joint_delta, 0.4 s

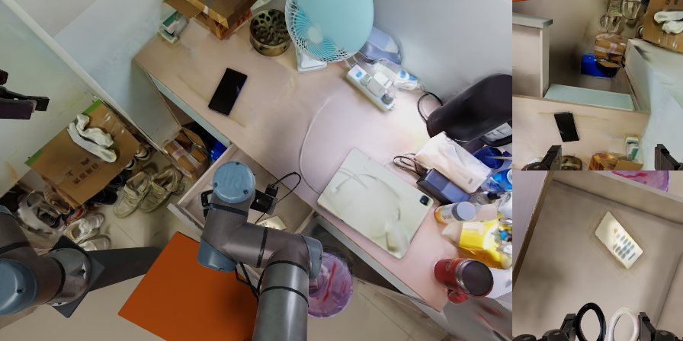R joints 110 -73 114 -131 -90 -81, 446 -3 62, 0 0 -100, -98 -20 0, 61. L joints 73 -126 112 -102 -81 -15, 374 374 427, 47 1 -88, -2 100 1, 88. Camera 384 -91 874, 19 13 -97, 55 -84 0

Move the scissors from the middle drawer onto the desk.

R470585385535502798460
